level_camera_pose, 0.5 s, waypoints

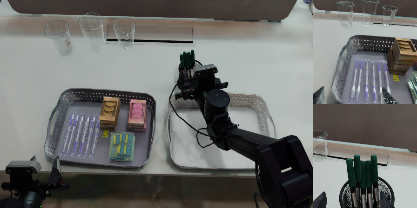R 131 720 521, -25 11 96, 97 0 25, 54. L -292 710 222, 3 25 97, 100 -6 -2, 61. Camera 870, 1 87 49, 100 -1 0
R533680380475511596597500525054 L427678305503525597600494498061

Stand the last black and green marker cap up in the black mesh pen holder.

R537668369476511596597500525088 L427678305503525597600494498062
